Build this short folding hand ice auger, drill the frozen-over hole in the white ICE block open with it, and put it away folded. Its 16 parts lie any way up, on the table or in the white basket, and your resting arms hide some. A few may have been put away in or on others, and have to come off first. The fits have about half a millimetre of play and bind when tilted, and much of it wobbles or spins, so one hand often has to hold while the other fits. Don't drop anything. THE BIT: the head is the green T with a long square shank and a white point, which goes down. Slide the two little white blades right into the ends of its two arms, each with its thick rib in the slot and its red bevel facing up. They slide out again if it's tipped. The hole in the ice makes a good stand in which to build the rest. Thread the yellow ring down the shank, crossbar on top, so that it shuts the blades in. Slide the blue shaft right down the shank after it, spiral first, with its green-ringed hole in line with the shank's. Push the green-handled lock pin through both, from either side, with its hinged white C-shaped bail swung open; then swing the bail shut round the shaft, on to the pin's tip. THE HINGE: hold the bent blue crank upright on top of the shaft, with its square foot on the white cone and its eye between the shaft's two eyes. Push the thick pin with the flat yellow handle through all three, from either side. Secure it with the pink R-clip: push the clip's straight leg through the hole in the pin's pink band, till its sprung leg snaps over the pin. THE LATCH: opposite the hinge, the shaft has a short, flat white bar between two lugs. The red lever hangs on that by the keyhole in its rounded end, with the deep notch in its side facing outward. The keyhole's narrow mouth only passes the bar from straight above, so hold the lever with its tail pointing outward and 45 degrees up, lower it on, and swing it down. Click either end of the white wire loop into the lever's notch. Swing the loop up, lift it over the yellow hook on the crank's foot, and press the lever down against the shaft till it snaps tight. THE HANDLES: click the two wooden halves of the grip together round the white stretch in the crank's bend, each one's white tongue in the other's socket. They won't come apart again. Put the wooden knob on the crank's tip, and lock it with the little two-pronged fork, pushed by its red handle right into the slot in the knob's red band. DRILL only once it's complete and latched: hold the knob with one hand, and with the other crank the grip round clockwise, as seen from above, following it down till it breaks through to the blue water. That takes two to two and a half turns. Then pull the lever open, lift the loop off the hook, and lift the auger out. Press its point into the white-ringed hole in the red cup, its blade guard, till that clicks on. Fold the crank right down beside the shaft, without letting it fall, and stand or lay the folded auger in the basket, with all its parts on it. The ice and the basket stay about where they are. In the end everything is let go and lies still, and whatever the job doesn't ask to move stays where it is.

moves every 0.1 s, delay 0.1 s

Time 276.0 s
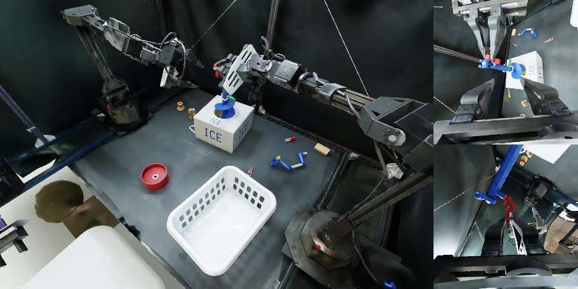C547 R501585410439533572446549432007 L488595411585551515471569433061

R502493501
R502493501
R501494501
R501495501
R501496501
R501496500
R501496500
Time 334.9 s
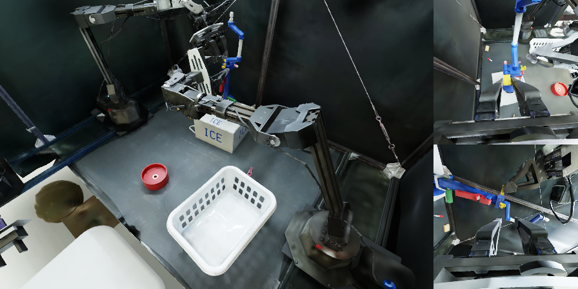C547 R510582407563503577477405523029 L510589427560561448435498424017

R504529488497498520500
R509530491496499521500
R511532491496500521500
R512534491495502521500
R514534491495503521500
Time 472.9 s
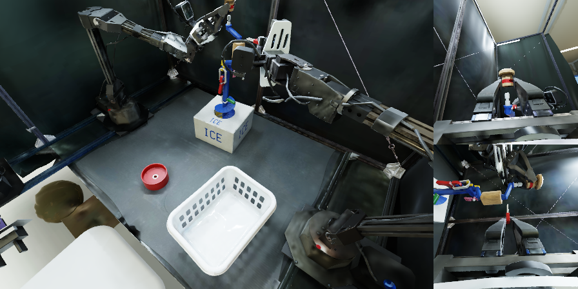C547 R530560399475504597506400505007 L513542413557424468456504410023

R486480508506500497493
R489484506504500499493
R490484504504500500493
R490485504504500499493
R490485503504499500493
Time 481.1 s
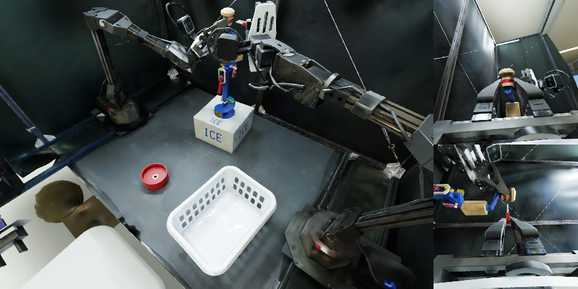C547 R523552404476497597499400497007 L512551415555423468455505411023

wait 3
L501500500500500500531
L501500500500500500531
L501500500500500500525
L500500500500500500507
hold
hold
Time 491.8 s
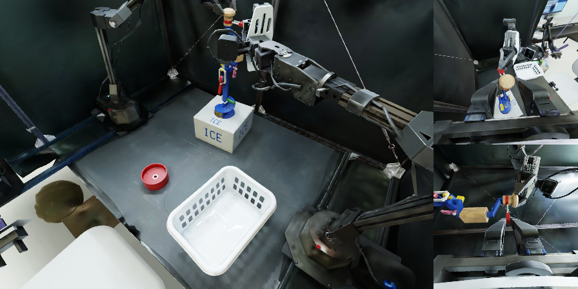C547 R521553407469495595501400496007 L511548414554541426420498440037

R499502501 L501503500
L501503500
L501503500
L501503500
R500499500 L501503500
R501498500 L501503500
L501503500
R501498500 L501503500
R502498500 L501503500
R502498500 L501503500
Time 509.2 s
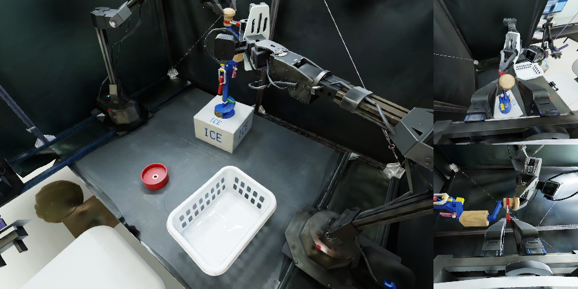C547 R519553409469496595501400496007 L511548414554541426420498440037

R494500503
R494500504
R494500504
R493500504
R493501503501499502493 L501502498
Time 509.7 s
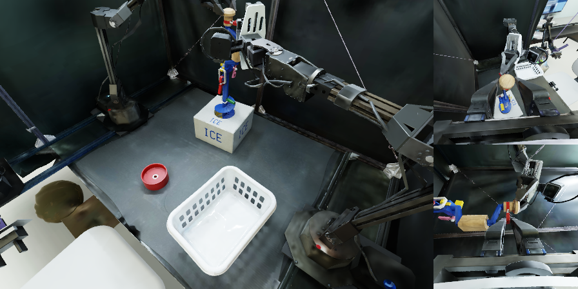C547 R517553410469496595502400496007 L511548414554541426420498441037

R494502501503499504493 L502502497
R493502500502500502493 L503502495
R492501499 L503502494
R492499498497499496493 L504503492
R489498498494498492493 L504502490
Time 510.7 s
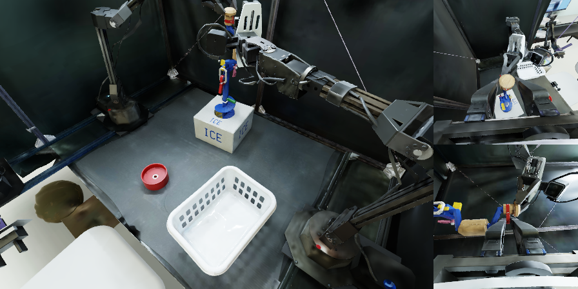C547 R516553413473494596505400496007 L512548415556543429421499438037

R483502492502495500493 L503503483
R484500492497495494493 L503503482499503500490
R484498492493495489493 L503502483499503500490
R483498492494495493493 L502502483499503500490
R483499492497495499493 L502503484499503500490
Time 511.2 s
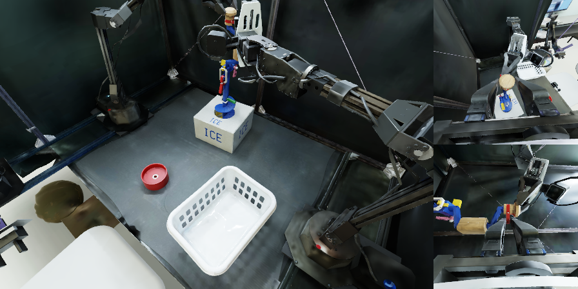C547 R516553413474497596498400497007 L512548415556543429422499438037

R482500493501495503493 L502502484499503500490
R482501493503495505493 L502502484499503500490
R482501492503495503493 L502503483499504501490
R482501491502494499493 L502503482499504501490
R482501491501494498493 L502503483499503501490
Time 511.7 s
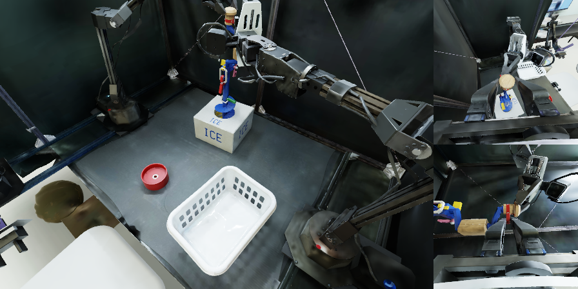C547 R516553414474497597503400497007 L512548415556543429422499438037

R483501491501494498493 L502503482498503500490
R483501491501494499493 L502503482498504500490
R483501491500495499493 L502502482498503500490
R482501491500494499493 L502502483499504500490
R483501491500495499493 L502503482499504500490
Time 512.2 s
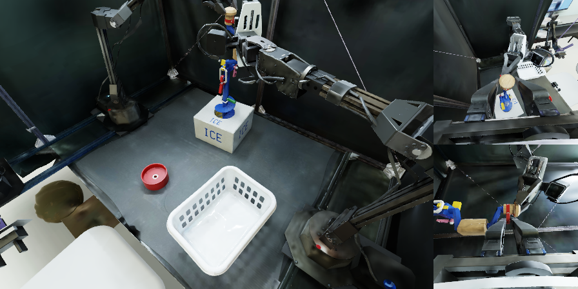C547 R516553413474496596502400497007 L512548415556543429422499438037

R483501492500495499493 L502503482499504500490
R483502492502495501493 L502503482499504500490
R483503493504495504493 L502503482498503500490
R483503492503495502493 L502503482498503500490
R483502492502495500493 L501502482499504500490
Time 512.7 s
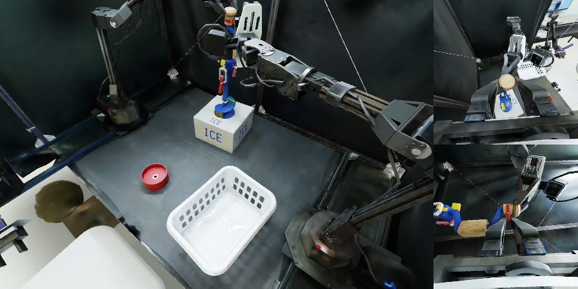C547 R516553414474493596506400494007 L512548415556543429422499437037

R483501492499498497493 L502502482499504500490
R482501491496501494493 L502503482499504500490
R482501492496500496493 L502503483499504500490
R482501493498497499493 L502502484499503500490
R483500493498493498493 L502502484499503500490
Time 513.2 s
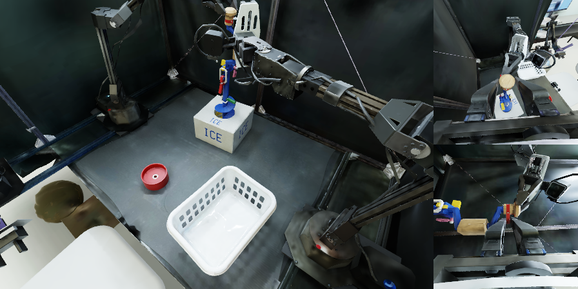C547 R516553413478496598501400496007 L512548415556543429422499438037

R483500494497489495493 L502502484499503500490
R483500494497490496493 L502502485499503500490
R483500494499492498493 L502502485498503500490
R484501494502491502493 L502502484498503500490
R484502494504488504493 L501502484499503500490
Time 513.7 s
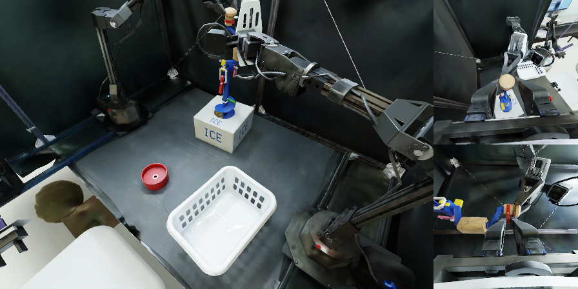C547 R516553413474499596499400499007 L512548415556543429422499438037

R484502493503489502493 L502502484499503500490
R485502492501492499493 L501503483498504501490
R483502491500497498493 L501503482498504501490
R482501490500501499493 L501503483498504501490
R482501491 L501503483499504500490
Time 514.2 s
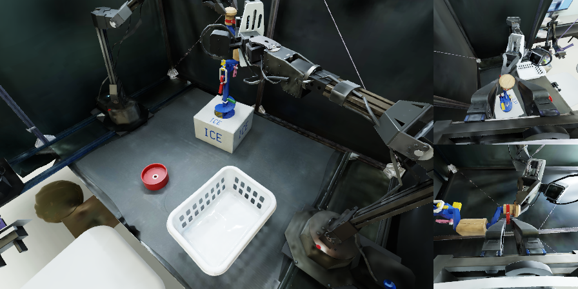C547 R516553413470496595502400496007 L512548415556543429422499438037

R483500492 L501502484499503500490
R483500493500496499493 L502503485499503500490
R483500493500495499493 L502502485499503500490
R483500493500495499493 L502503485499503500490
R483500493500495499493 L501502485499503500490
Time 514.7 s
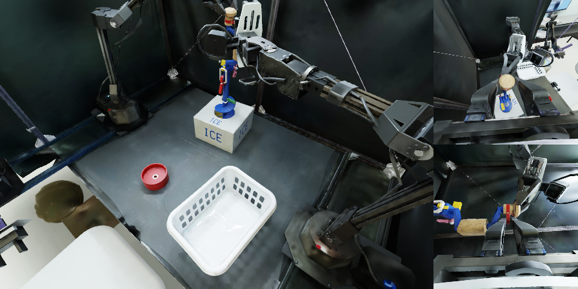C547 R516553413473496596502400496007 L512548414556543429421499438037

R483500493500495499493 L501502485499503500490
R483500493500495499493 L502503485499503500490
R483500493500495499493 L502503485499503500490
R483500493501495499493 L502503485499503500490
R483500493501495499493 L502503485499503500490
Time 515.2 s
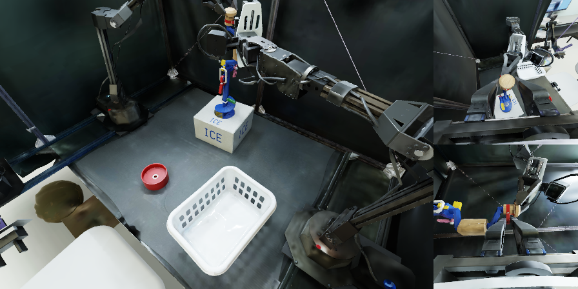C547 R516553413473496596502400497007 L512548415556543429421499438037

R483500493500495499493 L502502485499503500490
R483501493500495499493 L502502485499503500490
R481502493502495501493 L503502484498503500490
R479502493503495503493 L503502483498503500490
R477503492503495501493 L504502482499503500490
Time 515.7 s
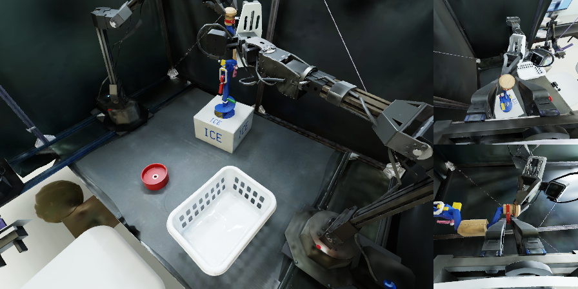C547 R516553413474494596505400495007 L512548415556543429422499438037

R476502490502495499493 L504502481499503500490
R474502489499494497493 L505503480499504501490
R472501488497493495493 L505502478498504500490
R471501488499493499493 L504501478498504500490
R471502488502492503493 L503502478498504500490
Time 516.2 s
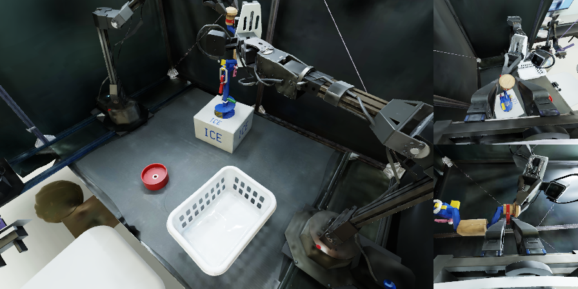C547 R517553414476494597503400495007 L513548415556543430422499437037

R471502488503492502493 L503502478498504500490
R471502487502492499493 L503503478498504500490
R471501487497492494493 L503503478498504500490
R471500487493492490493 L503503477498505500490
R470499486494491493493 L503501477498504499490
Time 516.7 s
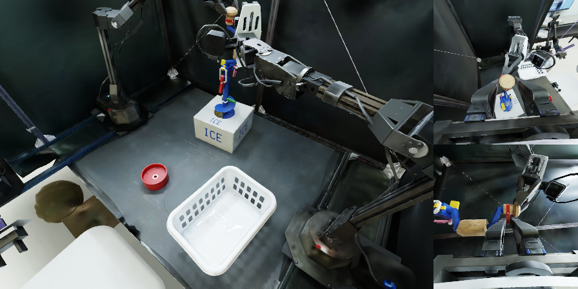C547 R517553414477495597501400495007 L513548416556544430423499437037

R470500487496491498493 L503502477498504500490
R470500487501491502493 L502501477498505500490
R470501488504491504493 L503502478498504500490
R470502487504491502493 L503503478498504500490
R470503487502491498493 L503503478498504500490
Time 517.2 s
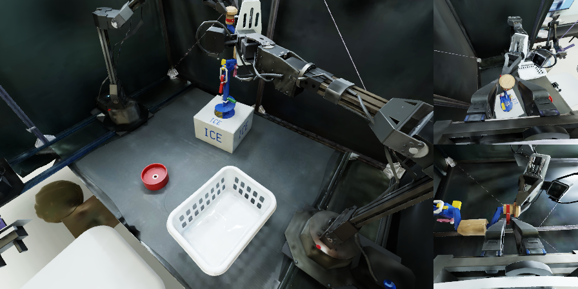C547 R517553414477497597503400497007 L513548416557543430423499437037

R471502487501492498493 L503503478498505500490
R471502487500492498493 L503503478498505500490
R471502487500491498493 L503503477498505500490
R471502487500491498493 L503503477498505500490
R471502487501491498493 L502502477498505500490
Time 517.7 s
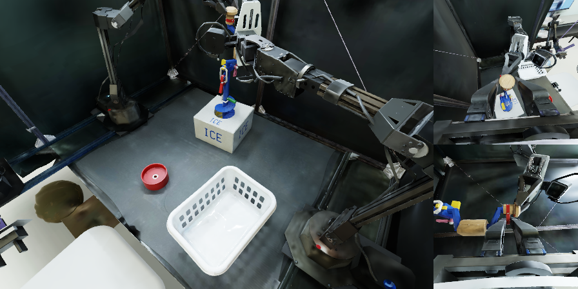C547 R517553414477496597503400497007 L513548416557544430423499437037

R471502487501492498493 L503502477498504500490
R471501487500492498493 L503503477498505500490
R471502487500491498493 L503503477498505500490
R470502486500491499493 L503503477498505500490
R471501487500491499493 L502502477498504499490
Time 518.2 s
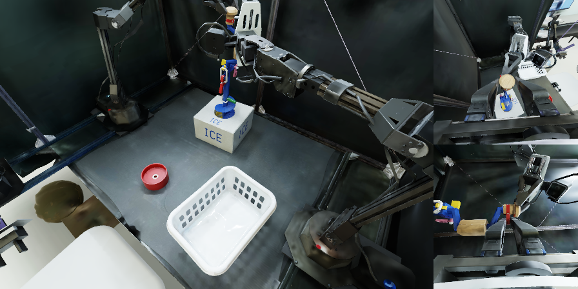C547 R517553414477496597502400497007 L513548416556544430422499437037

R471501487501491499493 L502502477498504499490
R471502487502491501493 L503502477498505500490
R471503488504492503493 L503502478498505500490
R471503488503492502493 L503503477498505500490
R472503487502492499493 L503503477498505500490
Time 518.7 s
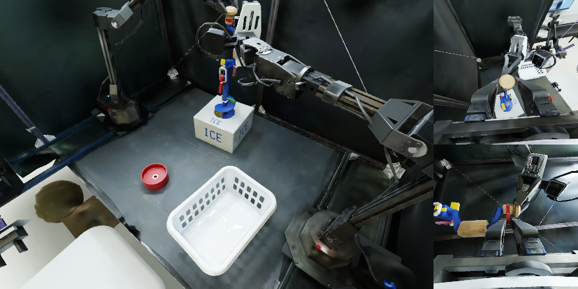C547 R516553414477493597507400494007 L513548416557544430423499437037

R471503487499495496493 L503503477498505500490
R471502487496498494493 L503503477498505500490
R470501487497497496493 L502502477498504499490
R470501487498494498493 L502502478498504500490
R471501487498489496493 L502502478498504500490
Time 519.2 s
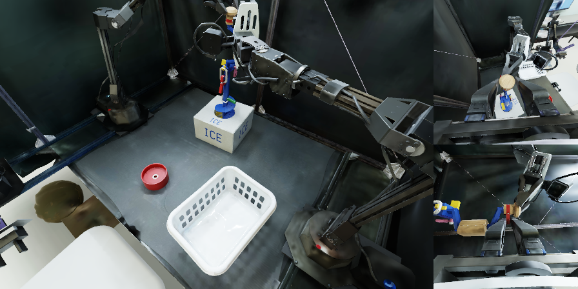C547 R517553414481496598502400496007 L513548415556543430422499437037

R472500488497486493493 L503502478498504500490
R471501488498487495493 L503502479498504500490
R472501489499489498493 L503502480498504500490
R472501489502487501493 L502501480498504500490
R473502489504485503493 L503501480498504500490
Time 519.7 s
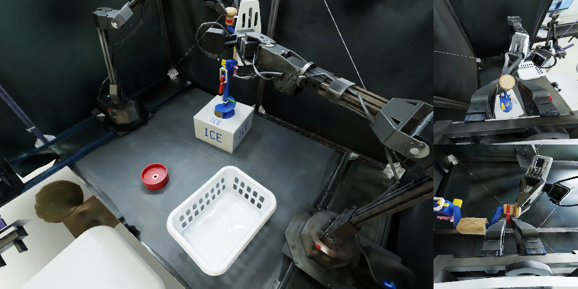C547 R517553414477499597499400499007 L513548415556543430422499437037

R473503488503486501493 L503502480498504500490
R473504488501489498493 L503502479498504500490
R473503487500494498493 L503502479498504500490
R471502486500498499493 L503502479498504500490
R472502486500497499493 L502502479498504499490
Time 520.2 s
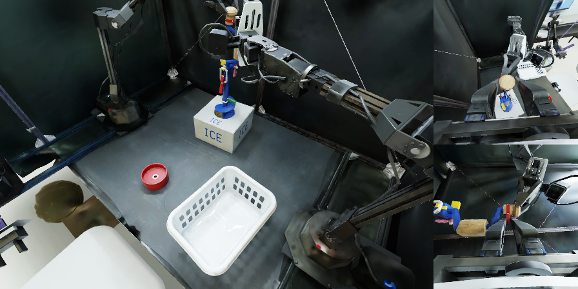C547 R516553414473496596502400496007 L513548415556544430422499437037

R472501487500495499493 L502502480498504499490
R472500488500493499493 L503502481498504500490
R472501489500492499493 L503501481498504500490
R472501489500492498493 L503501481498503500490
R472501489500492498493 L503501482498503500490
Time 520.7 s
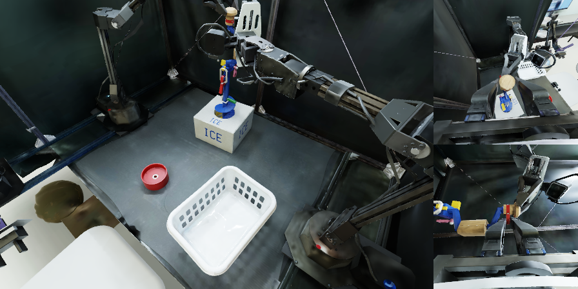C547 R516553414476496597502400496007 L513548415556543429422499438037

R472501489500492499493 L502501481498503500490
R472501489500492499493 L503502481498503500490
R472501489500492499493 L502501481498503500490
R472501489500492499493 L502501481498503500490
R472501489500492499493 L502501481498503500490
R472501489500492499493 L502501481498503500490
R472501489500492499493 L502501481498503500490
R472501489501492499493 L502501481498503500490
R470502489502492501493 L503501480498503500490
R468503489503492502493 L504501480498503500490
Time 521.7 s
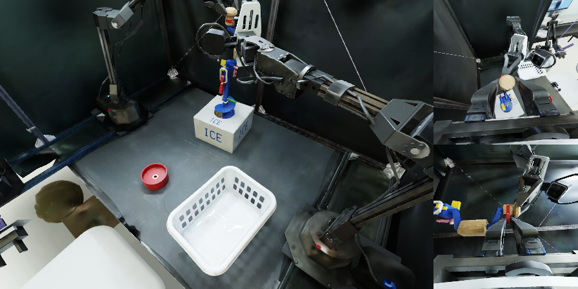C547 R516553414476496597503400496007 L513548415556543429422499438037

R467503487501492498493 L505502478498504500490
R466502486499492495493 L506502476498504500490
R465502486500492498493 L505501476498504500490
R464503485503491503493 L504501476498505499490
R463503485503490502493 L503501475498505500490
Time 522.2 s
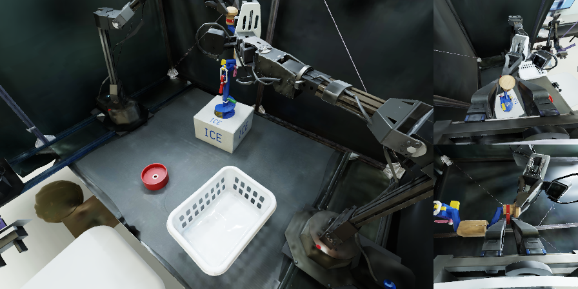C547 R517553415478494597505400495007 L514548415557544430423499436037

R464504485502490498493 L502501475498505500490
R465503484497490493493 L503503475498505500490
R465503483492490489493 L503503475498505500490
R464501484493490492493 L502501475497505499490
R464501484496489498493 L502500475497505499490
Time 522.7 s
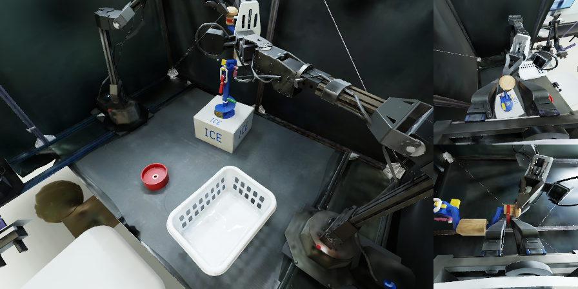C547 R517553415479497598500400496007 L514548415556544430423499437036

R464502484501489502493 L502501475498505499490
R463503484504489503493 L502500476498505499490
R464502484504490501493 L502500476498504499490
R464503484502490498493 L502501476498505499490
R464503484501490498493 L502502476498505500490
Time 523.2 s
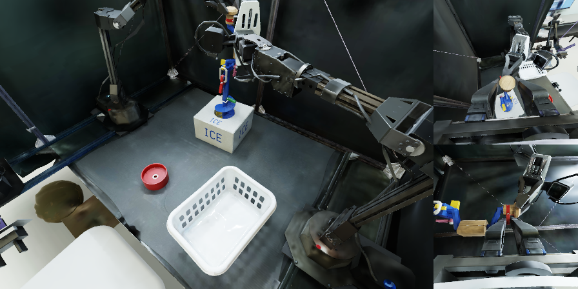C547 R516553415479496598503400497007 L514548415556544430423499437036

R465503484501490498493 L503502476498505500490
R465504484500490498493 L502501476498504499490
R465504484500490498493 L503502476498505500490
R465504484500490498493 L503502476497505500490
R465504484500490498493 L503502476498504500490
R465504484500490498493 L503501476497504499490
R465504484502490500493 L503502476497504500490
R465505485503490503493 L503501476498504499490
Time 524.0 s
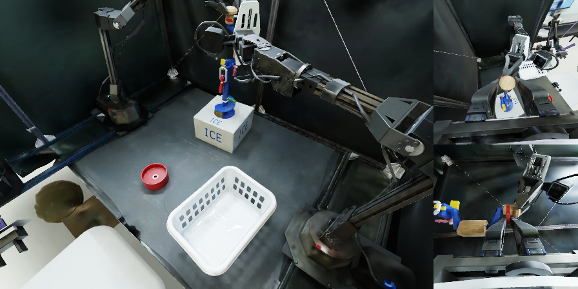C547 R516553415478495598504400496007 L514548415556544430422499437036

R465505485503490501493 L503502476498505499490
R466504484502490499493 L503502476498505499490
R466504484499493495493 L503502476498504500490
R465503485496496493493 L503502477498504500490
R464502485496495495493 L502501477497504500490
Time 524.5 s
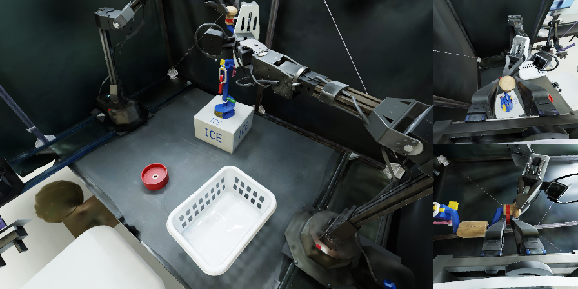C547 R516553415480493598504400494007 L514548415556544430422499437036

R464503485498493498493 L502500477497504499490
R466502485498488496493 L502500477497504499490
R467502485497485493493 L502500478498504499490
R467502486498485495493 L502500478498504499490
R467503487499488497493 L503500480498504499490
